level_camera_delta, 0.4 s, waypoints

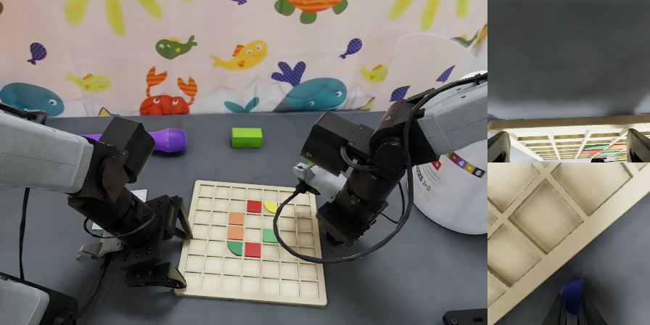R 185 505 344, -7 99 8, 72 -1 69, 11. L -64 500 291, 53 85 2, 2 -4 100, 80. Camera 521, 5 70 71, 100 -6 0

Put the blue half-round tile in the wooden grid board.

R451454488500499501494 L483520485497503513501
